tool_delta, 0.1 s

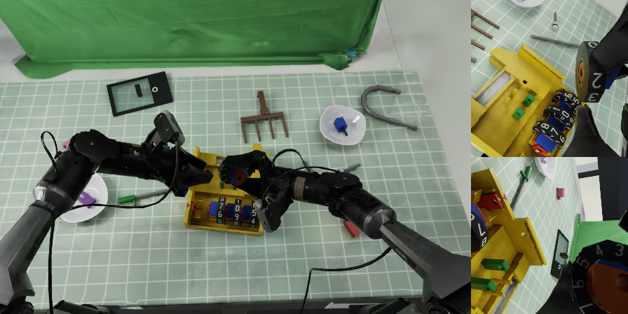R 1 654 281, -87 35 34, -27 -92 27, 64. L -63 625 274, 80 59 13, 41 -36 -84, 30. Camera 860, 0 90 44, 100 0 0

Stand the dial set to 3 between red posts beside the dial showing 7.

R500500500500500500459 L500499516501500500501
